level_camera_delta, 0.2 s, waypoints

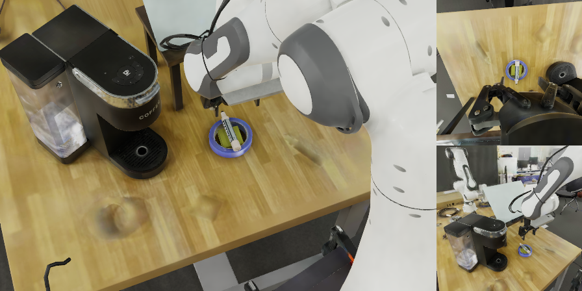R 40 1025 765, 0 100 1, -95 0 -31, 88. Camera 1176, 0 84 55, 100 0 0

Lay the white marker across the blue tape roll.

R500502501500500500499
